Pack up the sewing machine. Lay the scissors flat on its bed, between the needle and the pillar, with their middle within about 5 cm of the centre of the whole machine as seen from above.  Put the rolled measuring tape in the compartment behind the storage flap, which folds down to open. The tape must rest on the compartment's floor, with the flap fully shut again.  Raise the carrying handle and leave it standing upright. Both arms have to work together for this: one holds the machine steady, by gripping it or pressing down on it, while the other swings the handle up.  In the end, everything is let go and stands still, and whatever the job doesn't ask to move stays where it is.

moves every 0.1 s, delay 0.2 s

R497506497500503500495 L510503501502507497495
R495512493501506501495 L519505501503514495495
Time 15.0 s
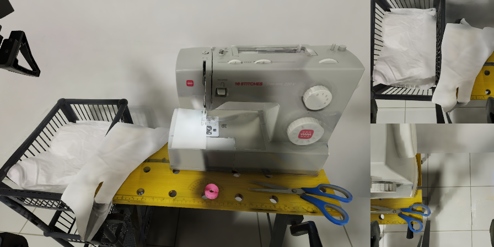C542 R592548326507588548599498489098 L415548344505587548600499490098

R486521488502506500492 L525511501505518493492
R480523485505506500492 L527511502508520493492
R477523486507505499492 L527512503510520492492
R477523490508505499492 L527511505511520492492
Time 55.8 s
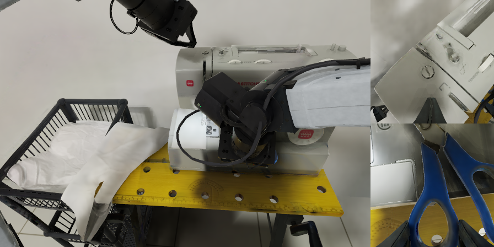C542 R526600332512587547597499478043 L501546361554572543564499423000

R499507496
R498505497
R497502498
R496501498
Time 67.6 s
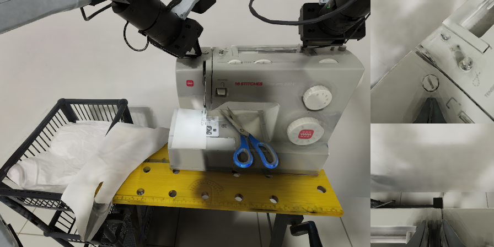C542 R563553368506573568600501491013 L504553365555570546564500423000

R501481499513501498500 L490557490484499515500
R502476498517501498500 L490557490484499515500
R503470497519502498500 L490557490484499515500
R503465497520502498500 L490557490484500515500
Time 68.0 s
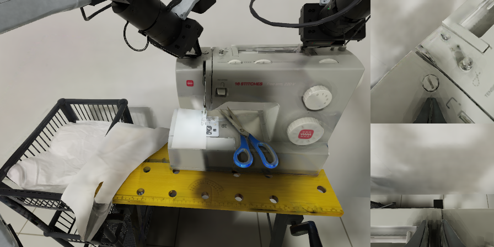C542 R563553368506571571600501491013 L504553365555570546564500423000

R503460495521502497500 L490557490484499515500
R504453492526502498500 L490557490484499515500
R504445488531503498500 L490557490484499515500
R503443485530503498500 L490557490484499515500
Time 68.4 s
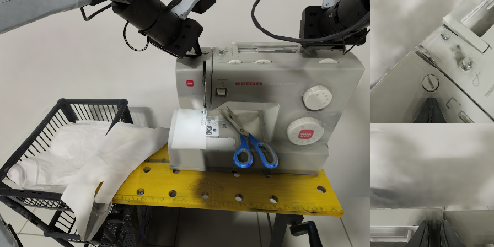C542 R563552368506562578600501491013 L504553365555570546564500423000

R503441481526502498500 L490557490484499515500
R502445478519502499500 L490557490484499515500
R501449475515501500500 L490557490484499515500
R501458479511501500500 L490557490484500515500
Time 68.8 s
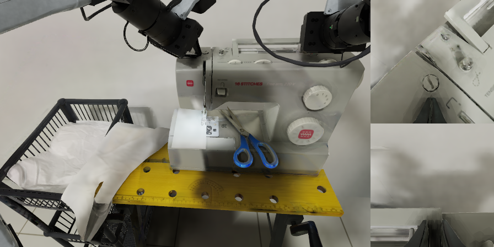C542 R563551367508550586600501491013 L504553365555570546564500423000

R502467486509501500500 L490557490484499515500
R502473491508502500500 L490557490484499515500
R502476492507502500500 L490557490484499515500
R502479492506502500500 L490557490484499515500
